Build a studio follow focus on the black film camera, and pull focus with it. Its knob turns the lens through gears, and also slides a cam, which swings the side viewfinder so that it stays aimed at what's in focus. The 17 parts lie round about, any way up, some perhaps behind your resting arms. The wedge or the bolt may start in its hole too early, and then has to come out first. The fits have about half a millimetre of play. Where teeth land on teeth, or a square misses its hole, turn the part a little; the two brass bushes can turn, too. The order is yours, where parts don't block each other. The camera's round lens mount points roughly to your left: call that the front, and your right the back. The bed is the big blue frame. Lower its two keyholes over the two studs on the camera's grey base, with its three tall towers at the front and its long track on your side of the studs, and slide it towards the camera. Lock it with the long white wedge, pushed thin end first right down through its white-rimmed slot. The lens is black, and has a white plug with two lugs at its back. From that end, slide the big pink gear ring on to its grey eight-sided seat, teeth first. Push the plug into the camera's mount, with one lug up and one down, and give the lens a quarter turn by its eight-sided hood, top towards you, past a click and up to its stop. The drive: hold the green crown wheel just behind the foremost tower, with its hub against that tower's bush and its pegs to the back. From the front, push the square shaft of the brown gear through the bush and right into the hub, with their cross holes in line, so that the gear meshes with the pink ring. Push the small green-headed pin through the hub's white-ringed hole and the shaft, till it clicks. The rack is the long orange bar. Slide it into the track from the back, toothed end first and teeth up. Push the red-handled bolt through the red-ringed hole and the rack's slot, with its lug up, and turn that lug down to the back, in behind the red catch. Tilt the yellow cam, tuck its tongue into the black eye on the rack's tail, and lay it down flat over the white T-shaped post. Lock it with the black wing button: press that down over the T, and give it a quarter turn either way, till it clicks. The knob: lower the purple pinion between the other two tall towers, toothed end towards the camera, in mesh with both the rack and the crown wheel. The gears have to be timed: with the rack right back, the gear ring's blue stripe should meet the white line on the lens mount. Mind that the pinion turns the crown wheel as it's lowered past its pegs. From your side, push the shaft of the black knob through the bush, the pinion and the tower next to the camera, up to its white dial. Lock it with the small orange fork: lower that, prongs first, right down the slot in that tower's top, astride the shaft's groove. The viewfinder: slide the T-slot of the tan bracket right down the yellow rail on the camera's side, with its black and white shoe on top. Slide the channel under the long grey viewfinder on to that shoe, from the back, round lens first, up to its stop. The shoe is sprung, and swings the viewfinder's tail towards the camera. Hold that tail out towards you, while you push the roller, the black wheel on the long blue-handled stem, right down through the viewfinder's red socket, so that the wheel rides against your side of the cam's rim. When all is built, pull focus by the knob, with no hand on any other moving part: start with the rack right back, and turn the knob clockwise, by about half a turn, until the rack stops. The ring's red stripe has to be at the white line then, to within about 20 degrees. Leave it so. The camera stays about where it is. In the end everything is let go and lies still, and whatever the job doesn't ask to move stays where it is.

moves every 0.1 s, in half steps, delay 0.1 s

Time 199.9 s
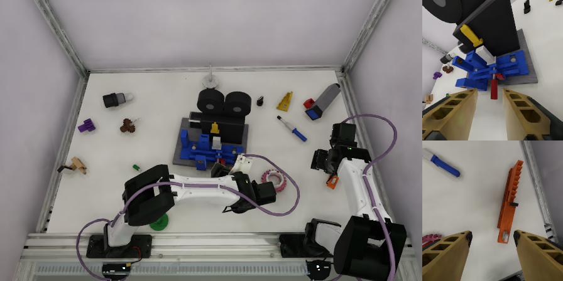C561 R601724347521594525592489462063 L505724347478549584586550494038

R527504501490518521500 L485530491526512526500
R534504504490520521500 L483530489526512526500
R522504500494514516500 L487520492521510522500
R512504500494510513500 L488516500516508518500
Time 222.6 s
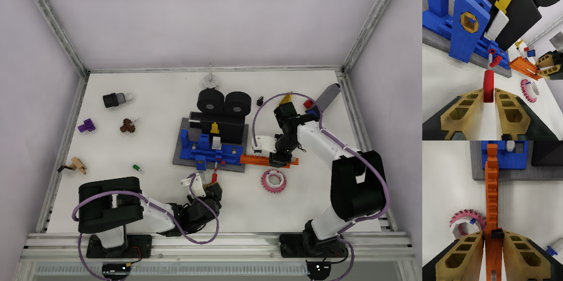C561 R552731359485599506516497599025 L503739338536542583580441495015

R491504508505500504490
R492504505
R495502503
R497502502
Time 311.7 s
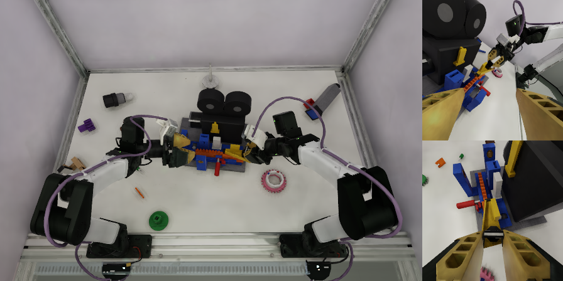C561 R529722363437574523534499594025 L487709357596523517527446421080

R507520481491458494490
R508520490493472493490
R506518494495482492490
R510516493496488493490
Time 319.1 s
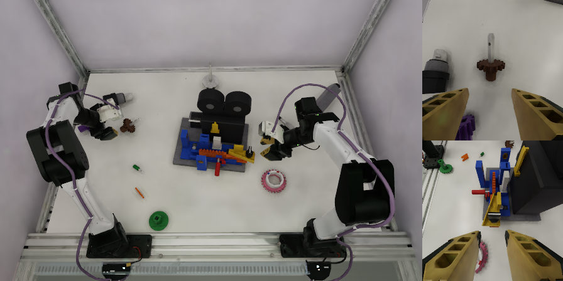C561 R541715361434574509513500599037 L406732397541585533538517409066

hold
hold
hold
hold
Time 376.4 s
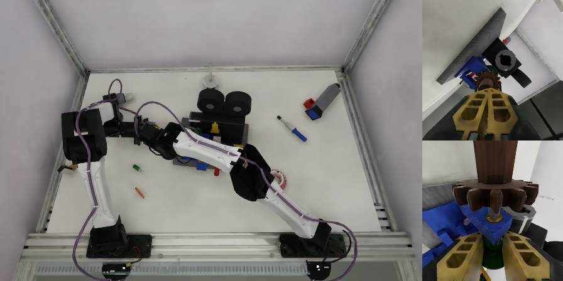C561 R483724381533568565510429570024 L459722380598520505510433573000

R494502502 L512494492
R495502503 L511496495
R495502503 L512494497
R495502503 L499492503
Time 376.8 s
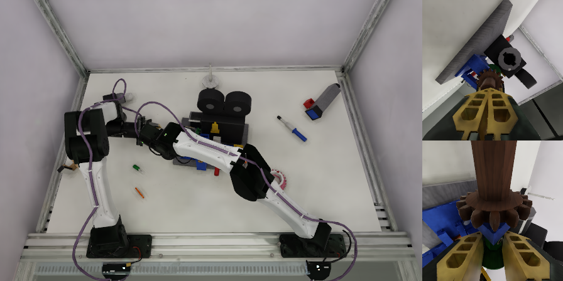C561 R483724381533568565510429569024 L462723378598521500514433573000

R494502502 L489490509500492500500
R494502502 L484490513502490499500
R494502502 L484488515506490498500
R494502502 L484488520509490499500
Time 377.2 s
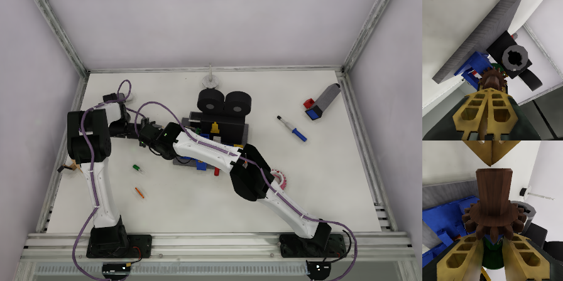C561 R483724381534568565510429569024 L464723376598522498516436575000

R494502502 L488490518508490497500
R495502503 L489488517508492497500
R495502503 L491488515508492497500
R495502503 L493488514508494497500
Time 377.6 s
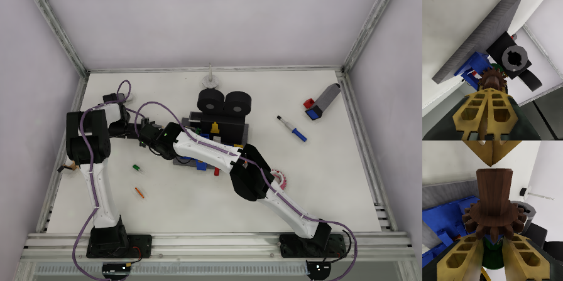C561 R483724381534568565510429569024 L464723376597522499515436575000

R494502502 L491488515508494497500
R494502502 L491488515508494497500
R494502502 L491488515508494497500
R494502502 L491488515508494497500
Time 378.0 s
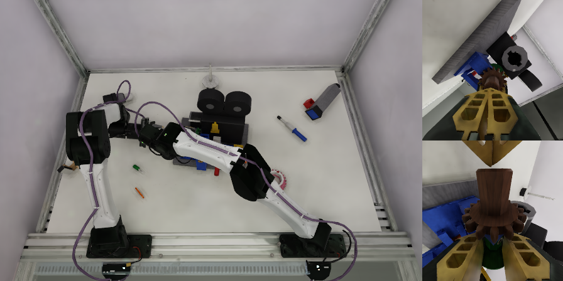C561 R483724381534568565510429569024 L464723377597523499515436575000

R494502502 L492488513507494496500
R494502502 L492490510505494497500
R495502503 L491492508502494496500
R495502503 L493492507502496496500
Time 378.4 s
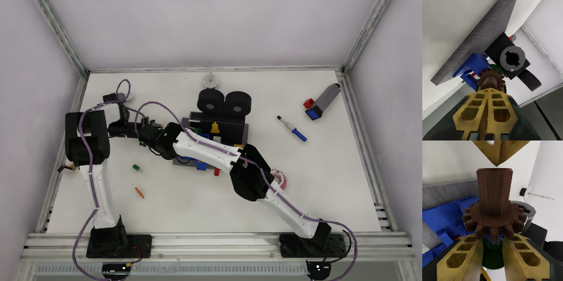C561 R483724381534568565510429569024 L465722377597523501515434573000

R494502502 L493494507
R494502502 L493496504
R494502502 L496496505
R495502503 L495496503
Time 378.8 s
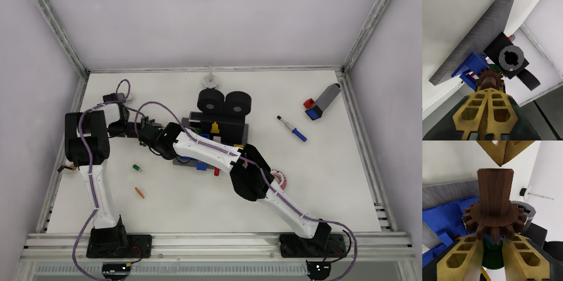C561 R483724381534568565510429569024 L465722378597522501514434573000

R494502502 L495498503
R494502502 L495500503
R494502502 L497500502
R495502503 L497502502
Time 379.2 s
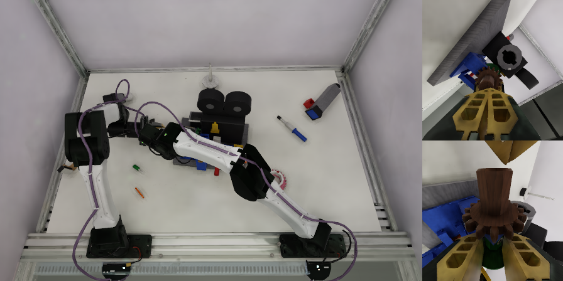C561 R483724381534568565510429569024 L464721378598521502513433573000

R495502503
R494502502 L499504498
R494502502 L499506498
R494502502 L499508498
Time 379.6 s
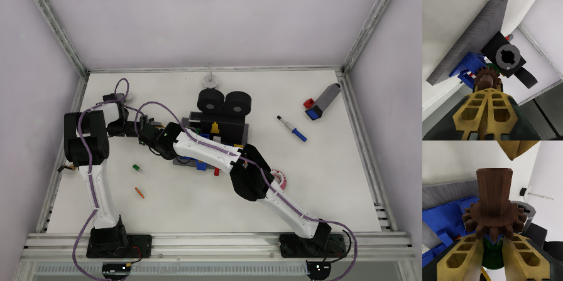C561 R483724381534568565510429569024 L464720378598521502513432572000

R494502502 L499508498
R497502502501500502490 L493504490496502501500
R500502500500500500490 L485500481496504501500
R500502500500500500514 L469502489496504501500
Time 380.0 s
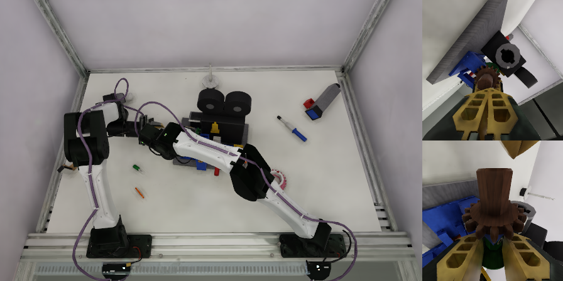C561 R483724381534568565510429569024 L464720378598521502513432572000

R498502501500500500514 L456508495494504502500
R505498492499502496513 L458516501495502503500
R510498482494502494500 L465518501495502503500
R513486468492504491500 L483516492493504504500
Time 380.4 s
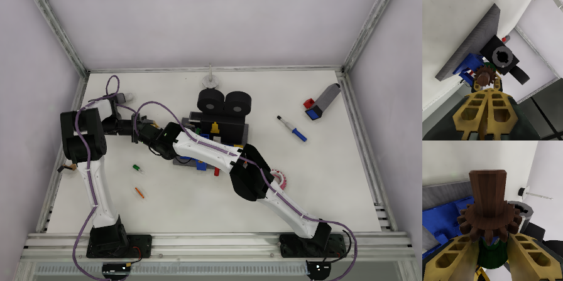C561 R483723382534567566510427568036 L457719381598519505510431572000

R514476455490502488500 L495514489493506504500
R515476457491502487500 L502516484493506504500
R508466450492498488500 L503516486493506504500
R508464447491496487500 L503516486493506504500
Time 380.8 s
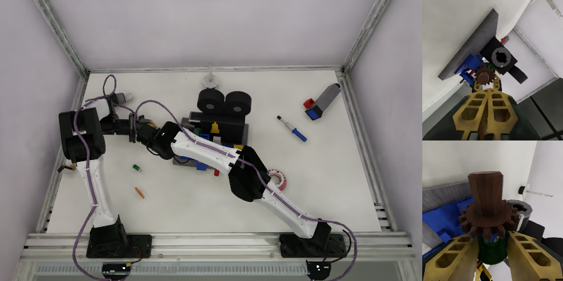C561 R482722380535567565513427568037 L455719381598519505510431571000

R509466449490496485500 L503516486493506504500
R516472451489496483500 L502514489493506504500
R532484453486496475500 L503512491494504502500
R541496457485496469500 L503508493
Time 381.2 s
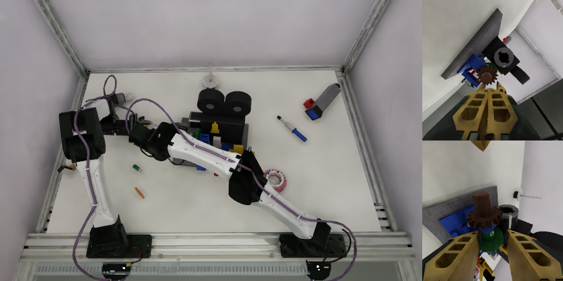C561 R476716378528567568520426564037 L455720380598521503512432572000

R538496459486496471500 L502504496
R532494460486494475500
R529492460486494475500
R533494462488494474500
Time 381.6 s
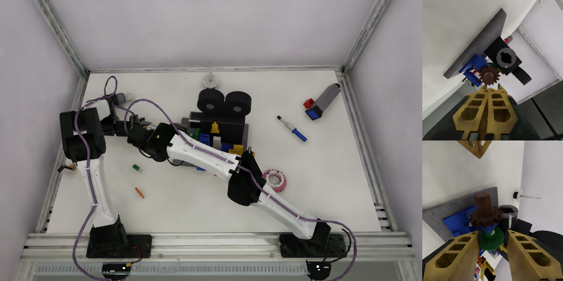C561 R475716377528567569520426564037 L455721379598521502513433573000

R534494464487496473500
R541498464486496471500
R542498466486496471500
R547502462484496468500
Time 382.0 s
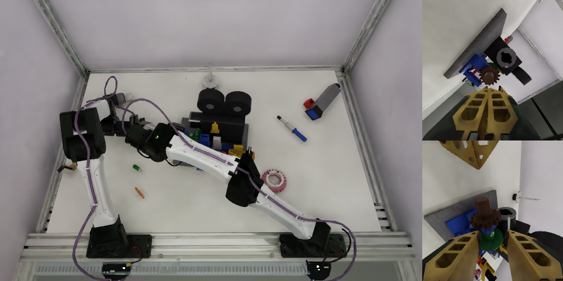C561 R473715377526567569522426563037 L455721379598521502513433573000

R547502462484496468500
R545502466485496469500
R539500472488496474500
R536498479489498479500
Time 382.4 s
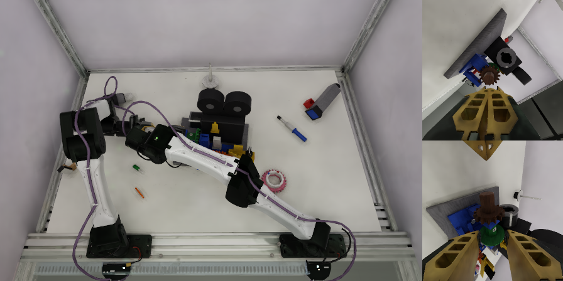C561 R475715375529567568517427566037 L455721379598521502513433573000

R533498485491498482500
R527488490494498487500
R521488491495498492500
R516480495
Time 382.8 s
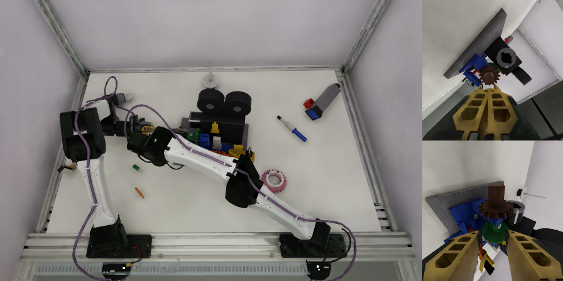C561 R478718373533568566512428568037 L455721379598521502513433573000

R509474496
R504476499
R501488502
hold
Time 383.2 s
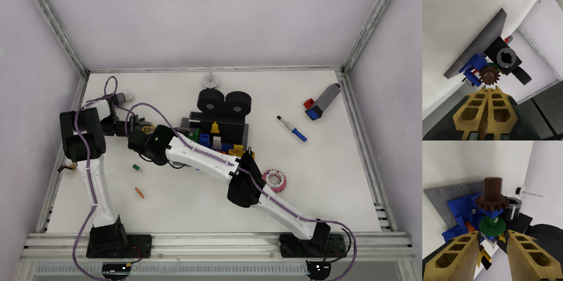C561 R479714373533567566510428569037 L455721379598521502513433573000

R498510501
R498510501
R498510501
R498510501
R498510501
R498508501
R499508503
R499508503
R498508501
R496494491498500504500
R495482482494498509500
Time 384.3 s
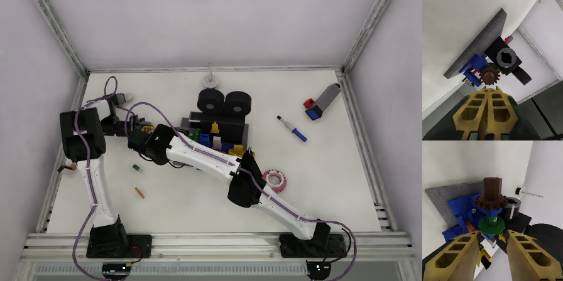C561 R479714372533568565511428569037 L455721379598521502513433573000

R488472482495498518500
R479460483499498527500
R470446484501498535500
R458434487507500543500
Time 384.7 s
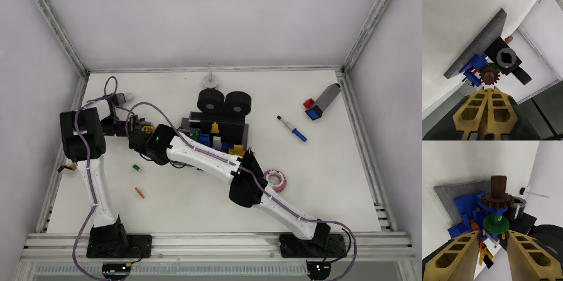C561 R479715370531572562512432572037 L455721379598521502513433573000

R436454489506500553500
R420484487505500559500
R408506486501500564500
R397510488501500568500
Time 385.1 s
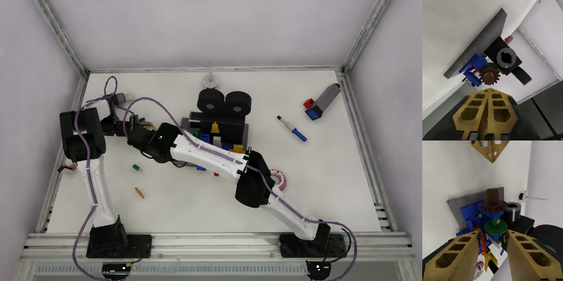C561 R474713369519576562523435572037 L455721379598521502513433573000

R393498489501500575500
R391484487502500577500
R392470484503498582500
R392460484504496583500
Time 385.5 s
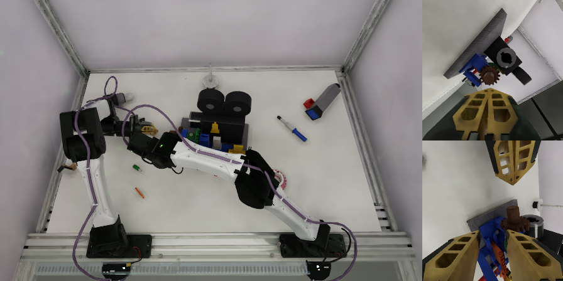C561 R465722368502580560537444574037 L455721379598521502513433573000

R396456479501494583500
R396450479501494583500
R398442476500492584500
R403436472501490585500
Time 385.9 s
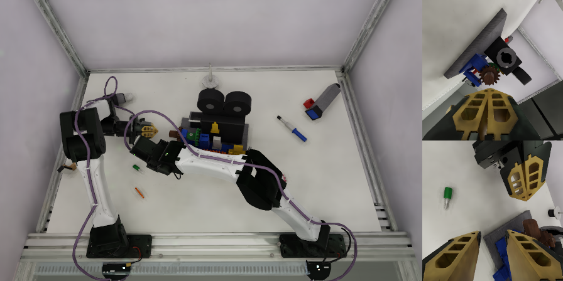C561 R456726365480579557549457576037 L455721379598521502513433573000

R406438468501488585500
R404442467500486588500
R409454463499484587500
R417464461498482585500
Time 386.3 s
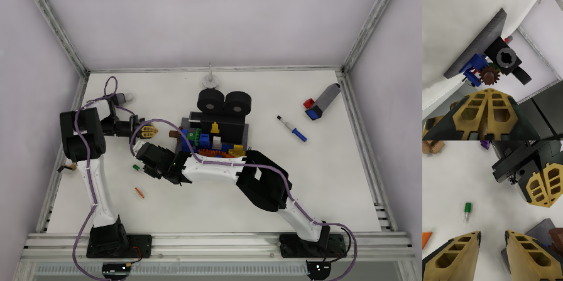C561 R449730361458573553555474579037 L455721379598521502513433573000

R435466459497482576500
R444460462499484568500
R454460466499486558500
R458452472501488549500
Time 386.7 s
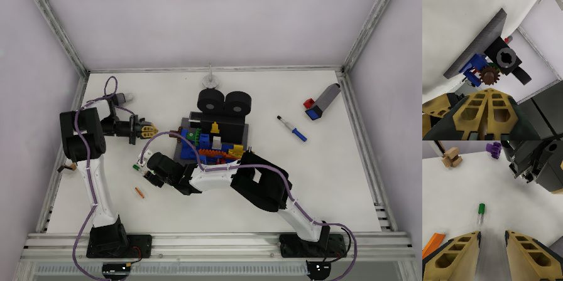C561 R445737356441565548555489583037 L455721379598521502513433573000

R466458477501490538500
R474466479500492529500
R481476479501494523500
R487484480500494519500
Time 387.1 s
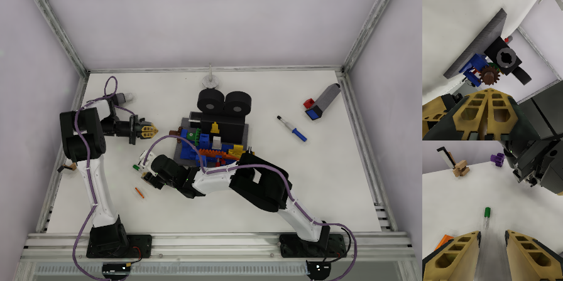C561 R444737355434559546554494584037 L455721379598521502513433573000

R487486480499494517500
R487484480499494517500
R487486480499496517500
R488486482501496516500
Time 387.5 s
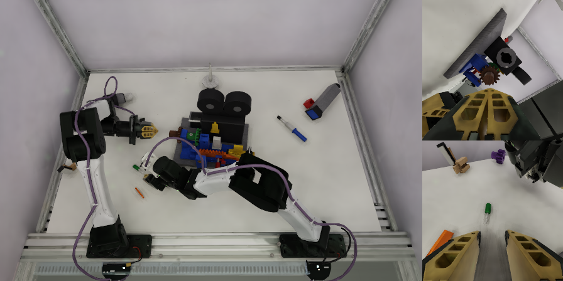C561 R445739354434560545553495584037 L455721379598521502513433573000

R485482484501496516500
R483478485502496518500
R481476486502496518500
R480476484502496518500
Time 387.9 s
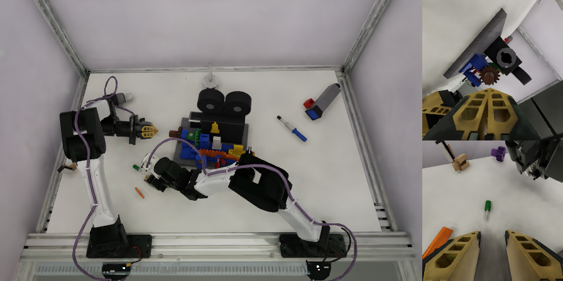C561 R445740354434560545553495584037 L455721379598521502513433573000

R480476484502496518500
R481476486502496518500
R482476488501496516500
R484476494502498513500
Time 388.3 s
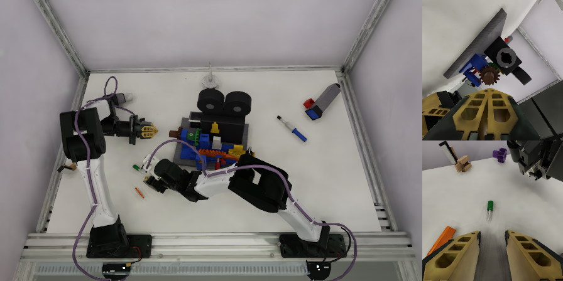C561 R445740352433559544553496585037 L455721379598521502513433573000

R488478500502498511500
R492484503503500508500
R497490502
R498496501
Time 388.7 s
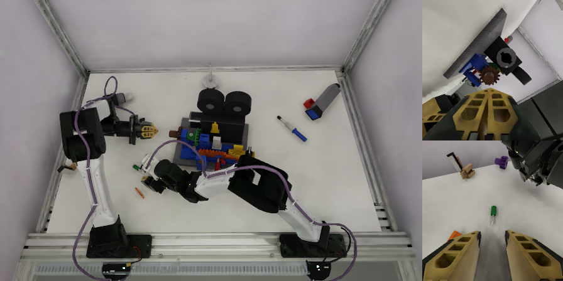C561 R443737352429555544552499585037 L455721379598521502513433573000

R501500502
R503500501
hold
R497508509499508498500
R493516519499516498500
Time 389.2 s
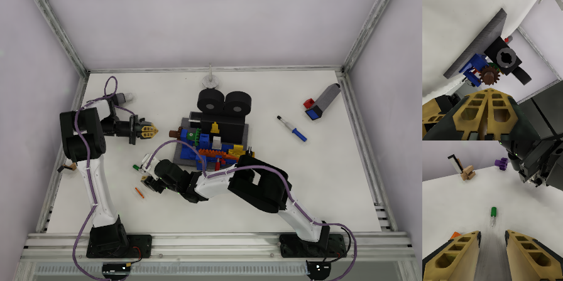C561 R443737352429554544552499585037 L455721379598521502513433573000

R475524521499516498493
R456534521501514497493
R458542523499510496500
R470548524499508491500
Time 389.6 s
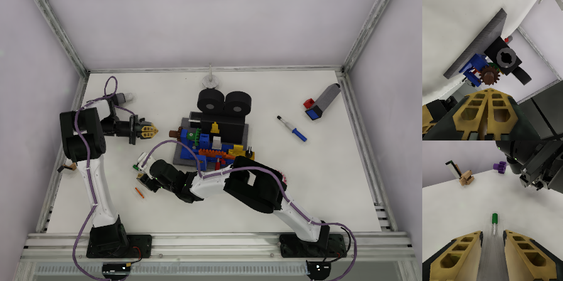C561 R438737353428552547555501583031 L455721379598521502513433573000

R483546525499508491500
R486542526499508491500
R492538524499508491500
R495534525499508491500
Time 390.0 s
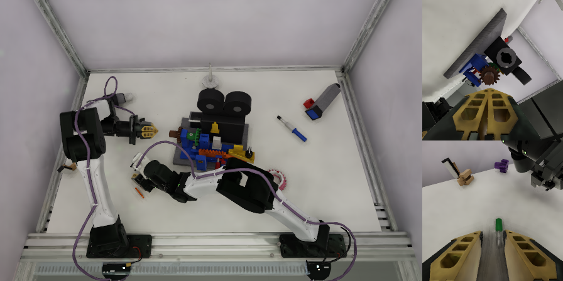C561 R433740355428552547555501583031 L455721379598521502513433573000

R501532523499508491500
R504530521499508491500
R508530519501508490500
R508530519501508490500
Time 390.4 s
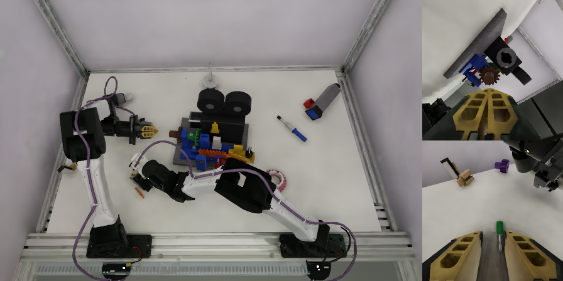C561 R432740355428552547556502583031 L455721379598521502513433573000

R508530519501506490500
R508528516499506491500
R508520512500504493469
R504508507501502497469
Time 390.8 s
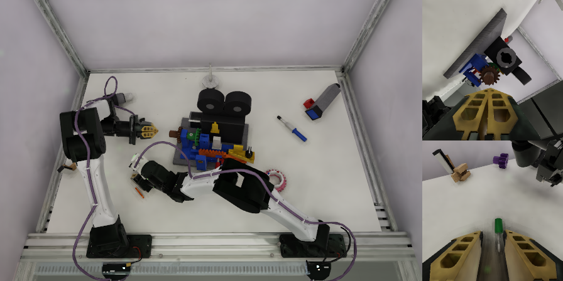C561 R432744356431554548557500582021 L455721379598521502513433573000

R502500503500500500489
hold
hold
hold
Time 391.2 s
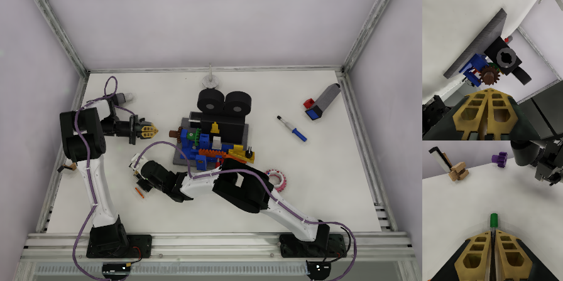C561 R432744356432554549558499582004 L455721379598521502513433573000

R504498499498500497497
R508492497497500492497
R508470497498500494497
R506446498
R504430499499500498497
R503416501501500502497
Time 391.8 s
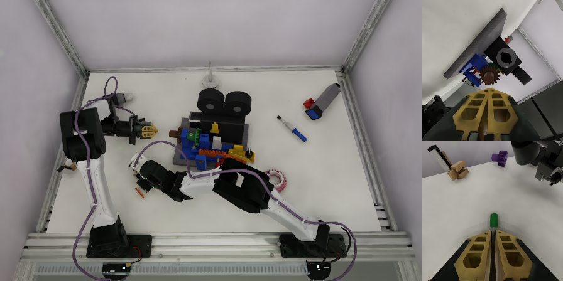C561 R433744356433556548558499582004 L455721379598521502513433573000

R498418501502500506497
R495418503504500509497
R491418504505500511497
R489418505506500513497
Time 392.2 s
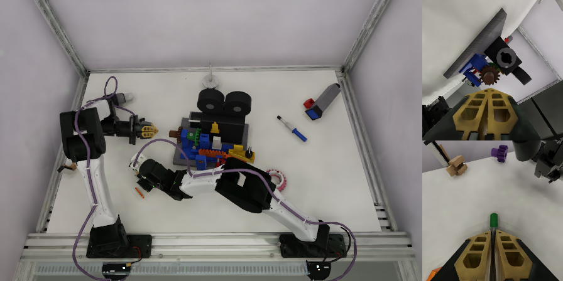C561 R434743356435560548558498582004 L455721379598521502513433573000

R489420505506500513497
R489420505504500514497
R489422505504500514497
R489436505505500511497
